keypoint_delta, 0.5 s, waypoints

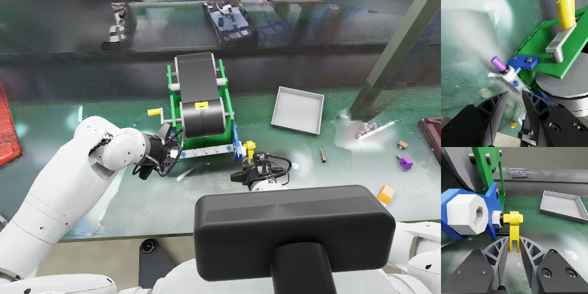R 93 804 414, -11 57 81, 99 0 14, 16. L -124 730 401, 37 85 38, 45 -52 72, 35. Camera 872, 0 87 50, 100 0 0

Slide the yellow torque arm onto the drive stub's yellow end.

R487500499516500501485500497 L500500500502498504498502497
